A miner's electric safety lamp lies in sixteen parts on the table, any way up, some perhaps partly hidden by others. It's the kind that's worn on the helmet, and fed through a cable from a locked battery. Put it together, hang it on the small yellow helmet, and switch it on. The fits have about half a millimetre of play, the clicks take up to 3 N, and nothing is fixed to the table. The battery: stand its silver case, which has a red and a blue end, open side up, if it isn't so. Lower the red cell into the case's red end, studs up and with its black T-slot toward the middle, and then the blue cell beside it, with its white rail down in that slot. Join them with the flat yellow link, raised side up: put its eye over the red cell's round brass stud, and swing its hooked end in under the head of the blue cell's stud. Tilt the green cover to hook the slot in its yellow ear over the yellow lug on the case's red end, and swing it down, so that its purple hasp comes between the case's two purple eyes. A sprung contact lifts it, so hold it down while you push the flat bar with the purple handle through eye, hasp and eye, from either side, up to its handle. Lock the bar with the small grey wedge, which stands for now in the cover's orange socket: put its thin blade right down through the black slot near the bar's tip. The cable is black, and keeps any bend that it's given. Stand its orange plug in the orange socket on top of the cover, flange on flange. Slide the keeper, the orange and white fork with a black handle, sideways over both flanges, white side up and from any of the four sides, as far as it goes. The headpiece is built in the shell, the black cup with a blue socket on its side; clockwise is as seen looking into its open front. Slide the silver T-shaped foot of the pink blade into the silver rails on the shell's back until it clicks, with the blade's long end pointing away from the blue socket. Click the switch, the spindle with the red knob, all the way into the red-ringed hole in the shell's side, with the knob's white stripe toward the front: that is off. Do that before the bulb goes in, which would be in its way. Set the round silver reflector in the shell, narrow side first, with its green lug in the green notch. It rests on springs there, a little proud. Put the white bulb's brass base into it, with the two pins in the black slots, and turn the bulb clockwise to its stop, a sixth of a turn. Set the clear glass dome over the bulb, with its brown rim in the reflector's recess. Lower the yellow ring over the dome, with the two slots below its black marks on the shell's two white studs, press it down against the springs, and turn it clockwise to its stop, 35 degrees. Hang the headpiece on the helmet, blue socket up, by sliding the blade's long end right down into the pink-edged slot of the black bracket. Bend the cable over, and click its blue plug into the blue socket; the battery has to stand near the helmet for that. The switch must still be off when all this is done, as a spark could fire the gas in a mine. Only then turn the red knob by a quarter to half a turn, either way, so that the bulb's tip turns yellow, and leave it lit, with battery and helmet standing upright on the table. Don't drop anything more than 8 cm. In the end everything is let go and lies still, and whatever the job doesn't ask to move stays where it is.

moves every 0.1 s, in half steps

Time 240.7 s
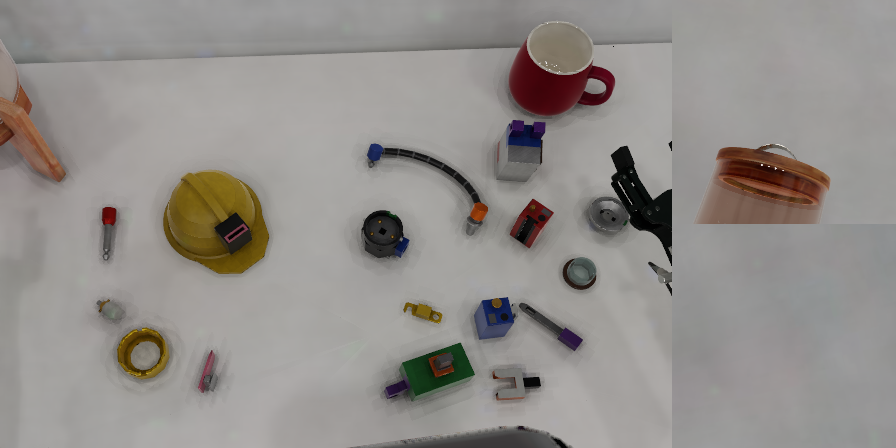C565 R573653344473486595594519530063e584618243 L412634324493462592597477498062e430619227

R473490512490494501491
R447482522478488502491
R433484519472486498494e541488409
R429496517470486496500
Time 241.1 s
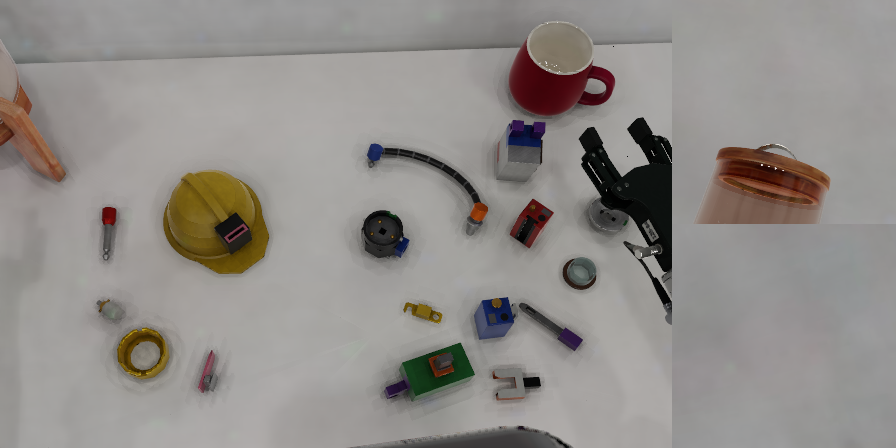C565 R562652348465500594591524534054e589617232 L412634324493462592597477498062e430619227

R445502512480490496500
R453518510479490494500
R442530508473490494500
R446524508477490494500
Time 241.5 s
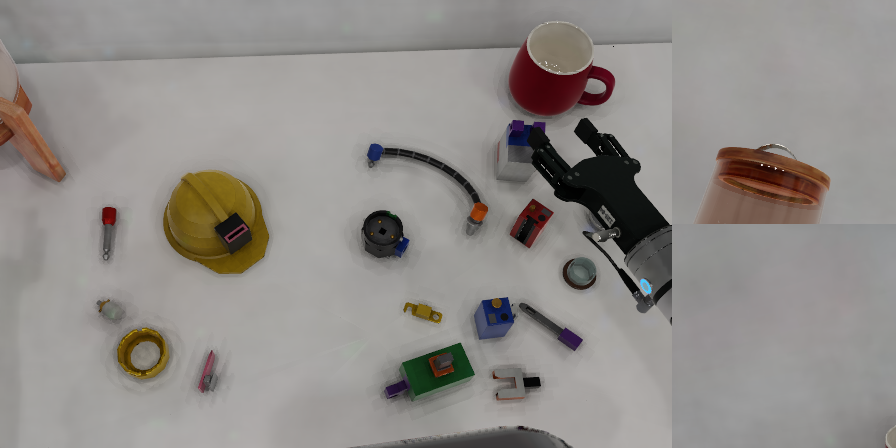C565 R551657350459517590589527535054e593615231 L412634324493462592597477498062e430619227

R446528504479492492500
R446540500477492488500
R448536500479492488500
R454540499479496484500
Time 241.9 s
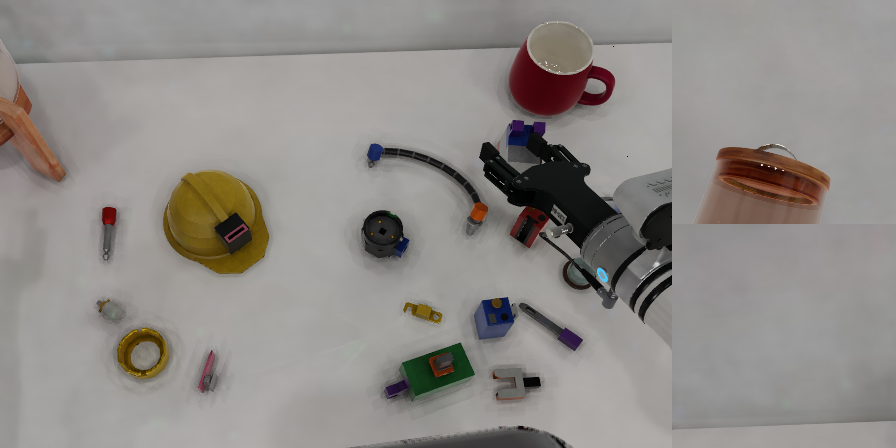C565 R541665350457535583590525535054e596614236 L412634324493462592597477498062e430619227

R453548493476500480500
R464530495483500487500
R475512494487506483500
R487512493484512475500
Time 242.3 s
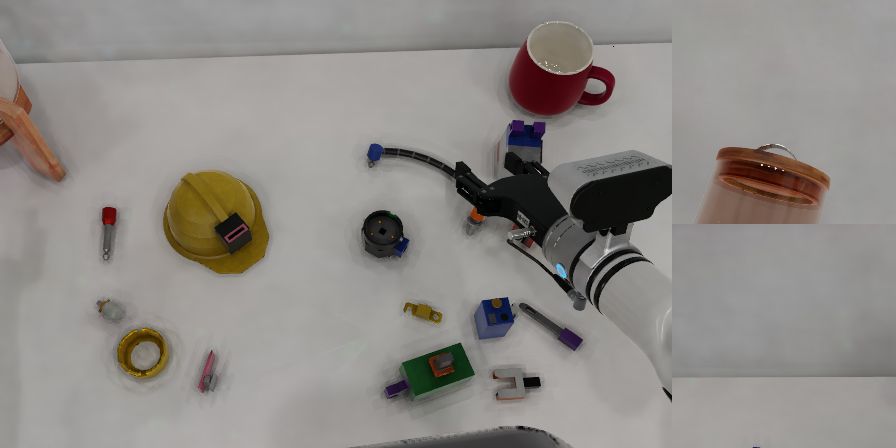C565 R537672349467552579594516529054e592615239 L412634324493462592597477498062e430619227

R493492490488520477500
R509476489492528477500
R523472484497532484500
R523476482501528492500
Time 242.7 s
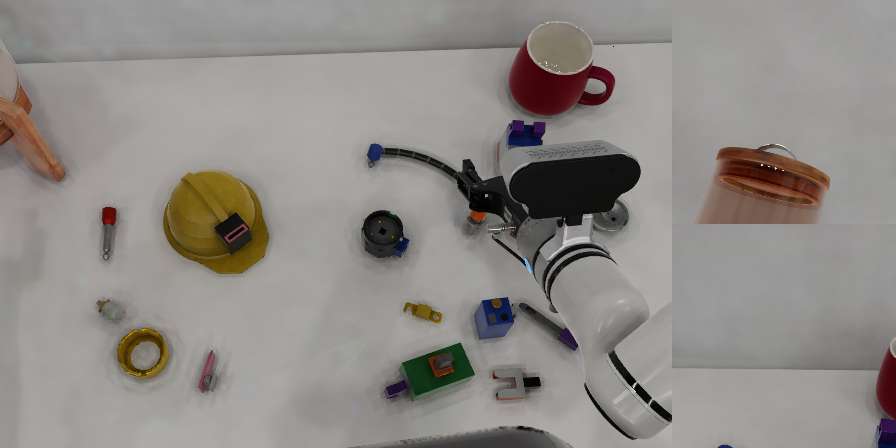C565 R540668347490558581599502510054e581620237 L412634324493462592597477498062e430619227

R527486484502524496500e477506492
R513494491500514498500e509498513
R514496495502506496500
R516498495504508498500
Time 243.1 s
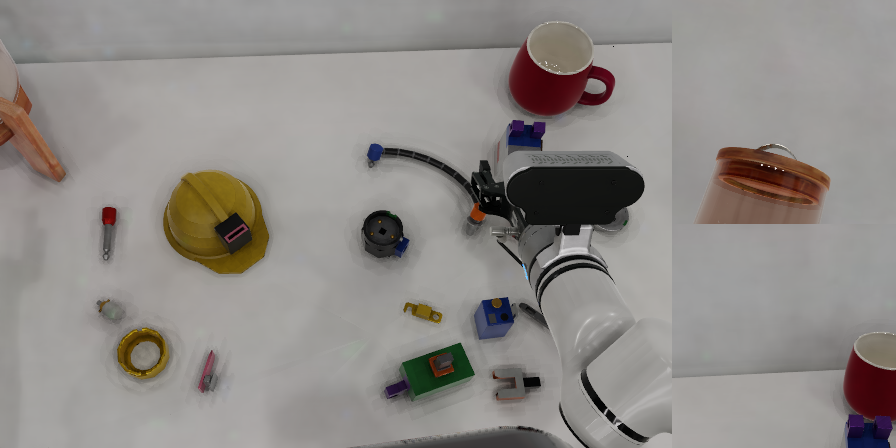C565 R544666345500557582600501500054e579621237 L412634324493462592597477498062e430619227

R515504491502510500500
R511506489500510500500e509496511
R513506489500510498500e518494521
R516500497502508494500
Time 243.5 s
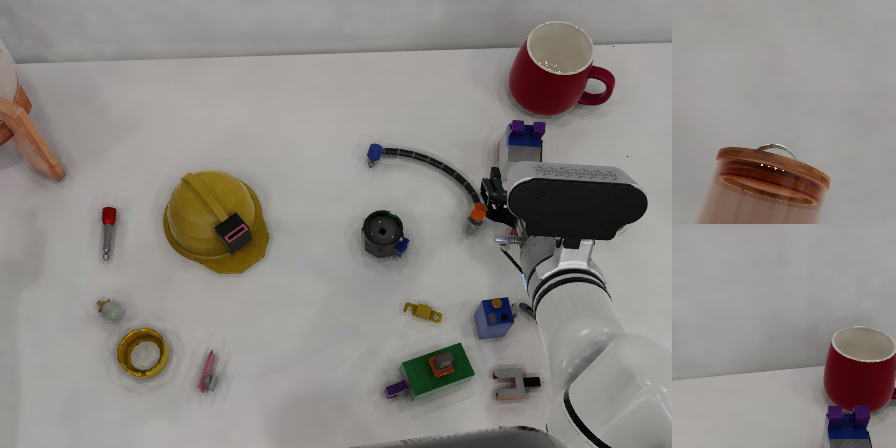C565 R547667343506557582600500492054e580621237 L412634324493462592597477498062e430619227

R514500495502508498500
R506500496e513496515
R502502496e517494519
R502498502
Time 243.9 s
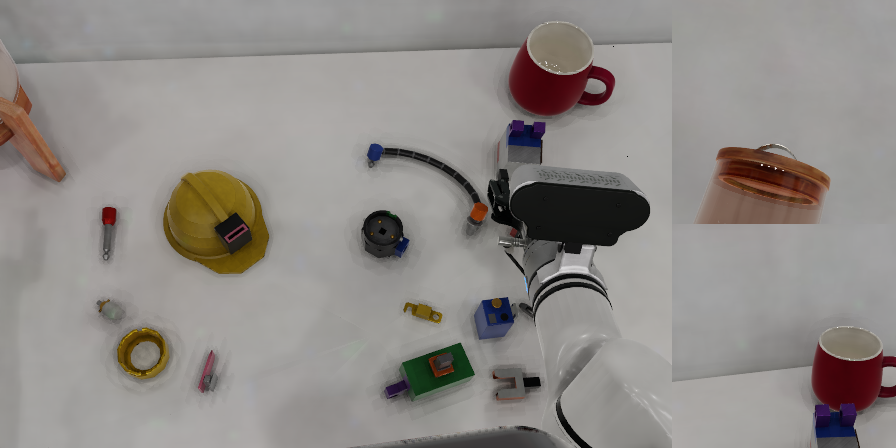C565 R548667342509557582599500489054e581620239 L412634324493462592597477498062e430619227

hold
hold
hold
R500502506
R501504512
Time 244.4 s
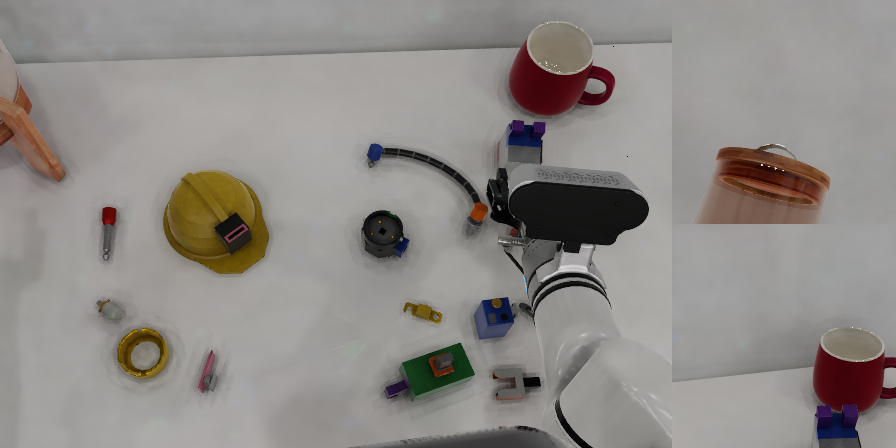C565 R548667343508556582599500490054e581620240 L412634324493462592597477498062e430619227

R503504512
R501504512e516490533
R501504514e519488539
R505502514
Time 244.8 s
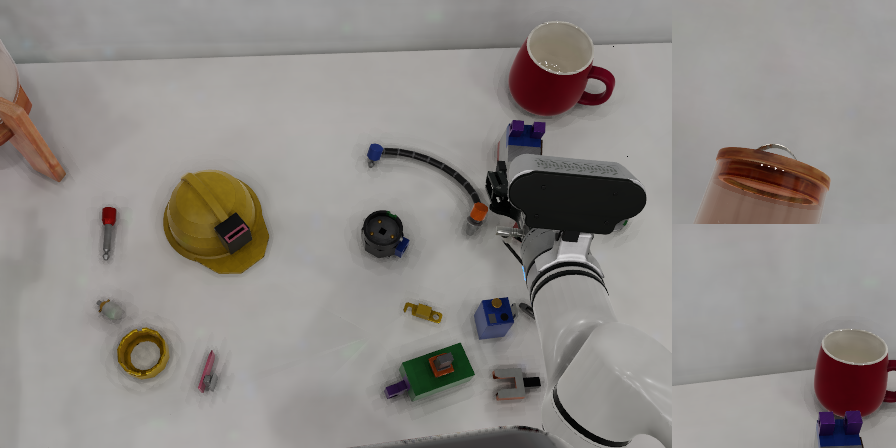C565 R548668345508556582599500490054e583619245 L412634324493462592597477498062e430619227

R505504512
R503506512
R501504512e508492525
R501504512e510490527
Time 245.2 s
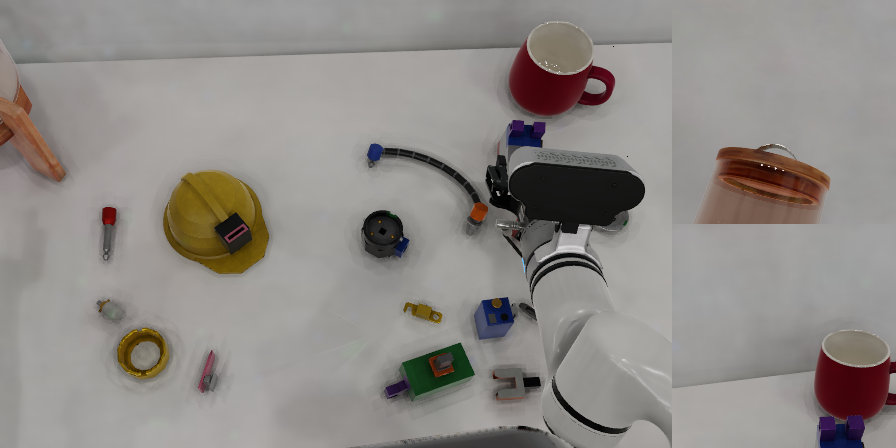C565 R548669348508556582599501490054e584618248 L412634324493462592597477498062e430619227

R505504514
R505504512
R501504512
R501506514
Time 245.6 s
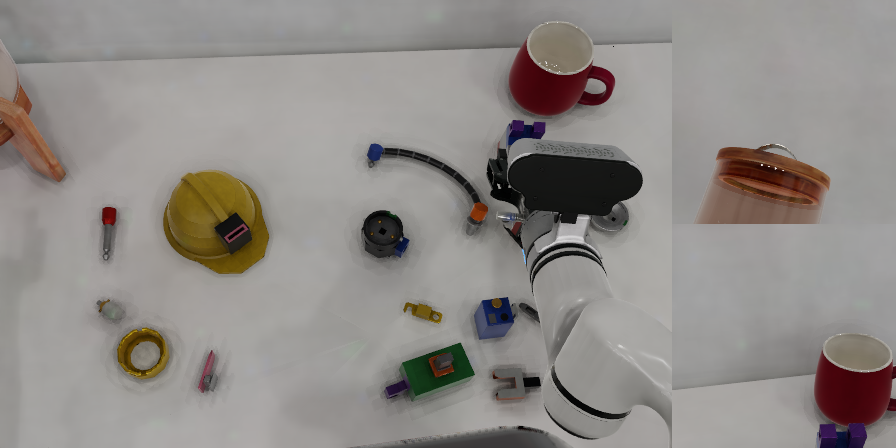C565 R549670350508556582599500490054e584617251 L412634324493462592597477498062e430619227

R501506512e506492522
R501504510e506490524
R503504514
R505504512
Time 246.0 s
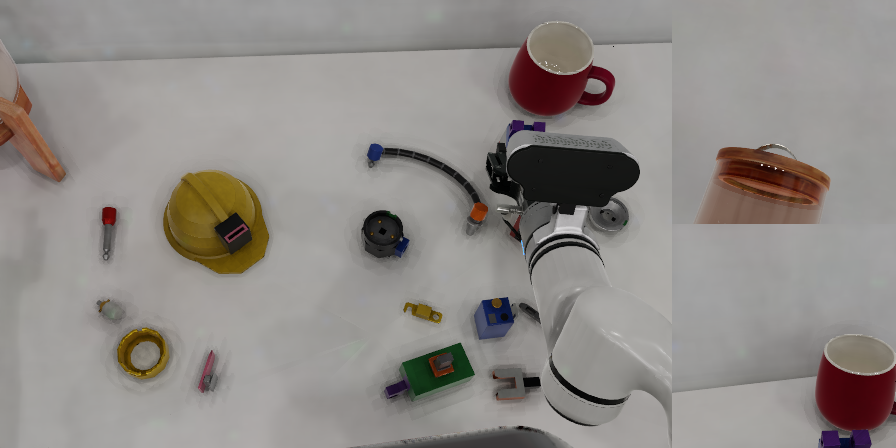C565 R549671352508556582599500490054e585615254 L412634324493462592597477498062e430619227

R503504512
R501504514
R501504512
R501504512
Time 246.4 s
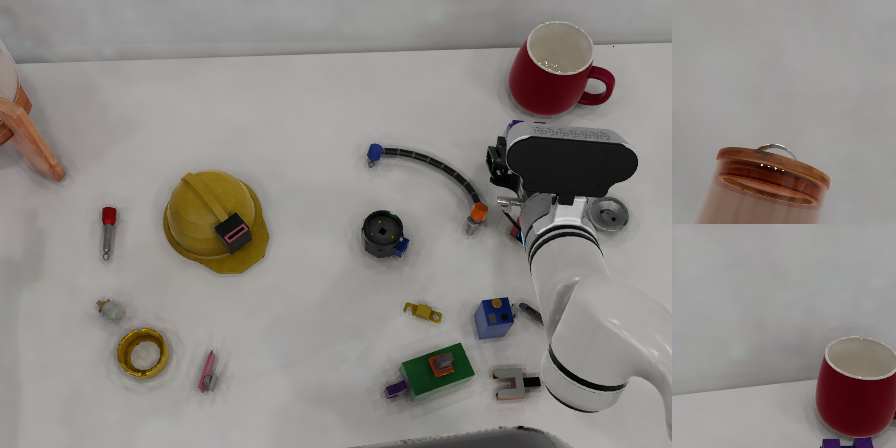C565 R549671355508556582599500490054e585615256 L412634324493462592597477498062e430619227

R501506512
R501506510e501492518
R501506512e503490520
R503504514
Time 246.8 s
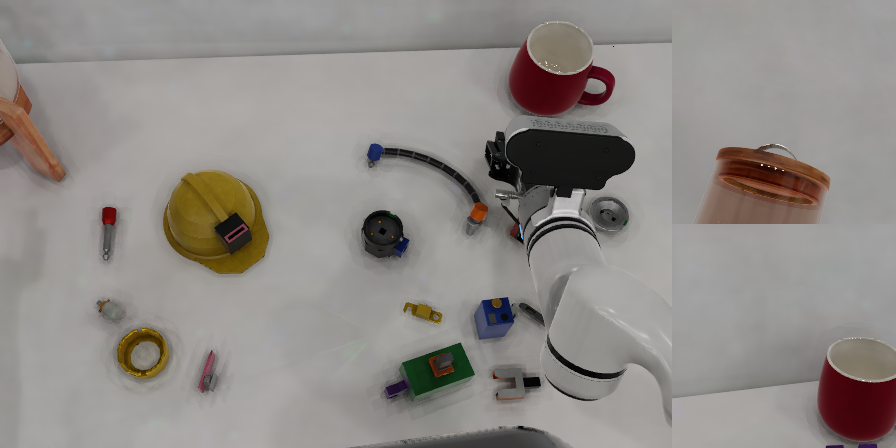C565 R549672357508556582599500490054e585614258 L412634324493462592597477498062e430619227

R503504512
R501504512
R503504514
R503504512
